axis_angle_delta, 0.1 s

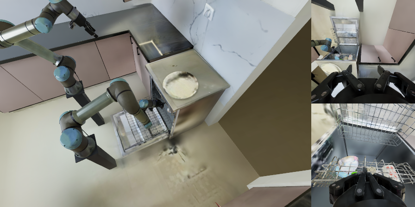R 759 -104 458, 75 12 -65, -16 99 0, 0. L 371 364 1057, 50 -1 -87, -1 100 -1, 88. Camera 357 -774 1681, 23 49 -84, 91 -42 0

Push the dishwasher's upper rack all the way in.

right position: 0.2 -0.1 -0.1; rotation: -0.62 -0.78 0.11 0.1
